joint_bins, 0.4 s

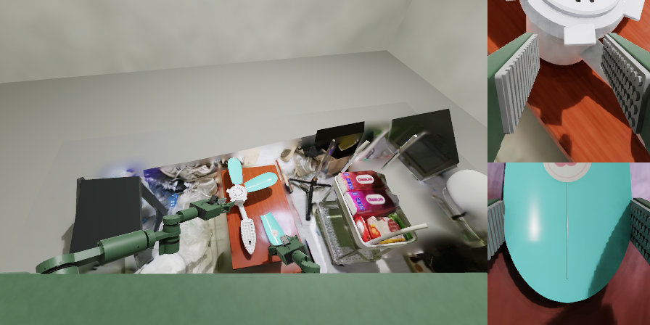R joints 101 -92 22 50 -25 -41 -118, 426 -167 20, 50 10 -86, 37 -92 10, 72. L joints -103 -91 151 -44 40 8 -77, 586 70 98, 54 -50 -68, -50 -84 22, 40. Torso joints 19. Base. Camera 114 2 1010, 62 -1 -79, 0 -100 0

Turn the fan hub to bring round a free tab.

127 134 130 151 139 113 109 183 132 100 87 155 156 117 141 58 128 128 128 128
